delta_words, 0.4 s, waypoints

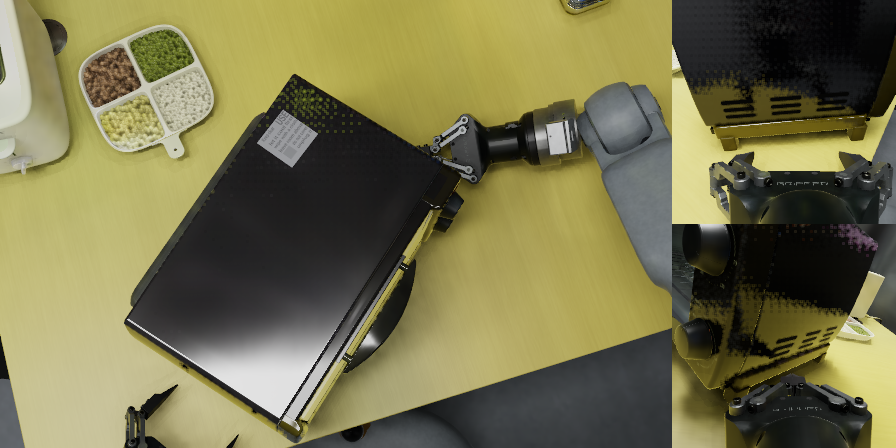R 81 1121 334, -94 34 -6, -17 -31 94, 0. L -164 1127 4, 52 53 67, 79 1 -62, 100. Camera 1146, 0 98 21, 100 0 0

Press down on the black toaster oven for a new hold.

R right 2 down 5 near 2 tipnear 1 cw 1 L right 1 tipright 1 open 1
